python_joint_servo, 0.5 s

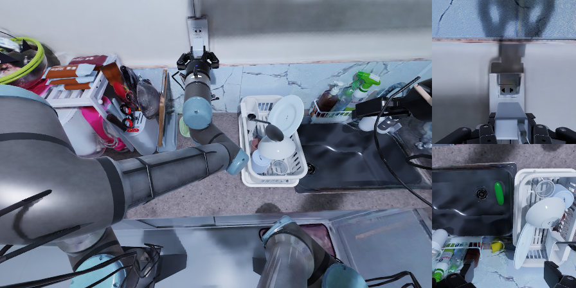R joints 44 -127 110 -95 -71 -41, 371 -371 444, 49 -3 -87, 2 100 -2, 88. L joints 43 -70 109 -218 -39 0, 673 87 435, 100 8 0, -8 100 1, 39. Camera 75 -2 772, 53 3 -85, 3 -100 -2
right.servo_j([0.767, -2.222, 1.915, -1.662, -1.233, -0.721])
right.gripper.move(0.088)
left.servo_j([0.755, -1.222, 1.896, -3.809, -0.675, 0.003])
left.gripper.move(0.039)

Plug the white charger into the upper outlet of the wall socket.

left.servo_j([0.762, -1.241, 1.866, -3.764, -0.680, 0.002])
left.gripper.move(0.001)
